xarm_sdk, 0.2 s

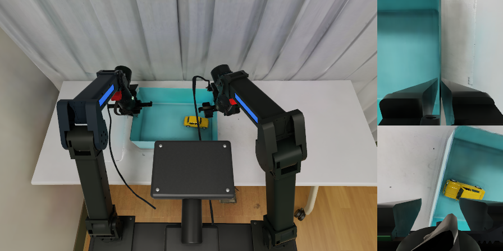R 414 -88 128, 8 11 -99, -22 97 9, 58. L 430 242 81, -1 -10 -99, -1 99 -10, 3. Camera 2 0 875, 44 3 -90, 3 -100 -1
right.set_servo_cartesian([414.4, -88.5, 128.3, 175.1, 5.9, -167.5])
right.set_gripper_position(585)
left.set_servo_cartesian([429.7, 241.6, 81.3, -174.2, -0.4, -179.7])
left.set_gripper_position(26)

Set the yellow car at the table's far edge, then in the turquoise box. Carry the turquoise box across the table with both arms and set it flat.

right.set_servo_cartesian([425.0, -92.1, 110.5, 174.7, 7.8, -176.3])
right.set_gripper_position(487)
left.set_servo_cartesian([430.8, 239.0, 77.3, -173.7, -0.4, -178.6])
left.set_gripper_position(0)
